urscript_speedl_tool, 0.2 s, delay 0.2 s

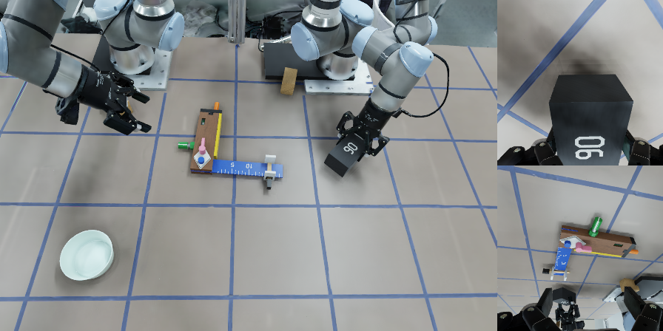R -214 585 479, 65 74 14, -20 0 98, 87. L 332 748 497, -24 94 -25, 71 0 -70, 71. Camera 803, 4 86 51, 100 -5 0

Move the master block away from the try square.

speedl(in_tool([0.000, 0.000, 0.000, 0.00, 0.00, 0.00]), a=5) # right
rq_move(1) # right
speedl(in_tool([-0.001, 0.001, -0.001, 0.00, 0.00, 0.00]), a=5) # left
rq_move(164) # left
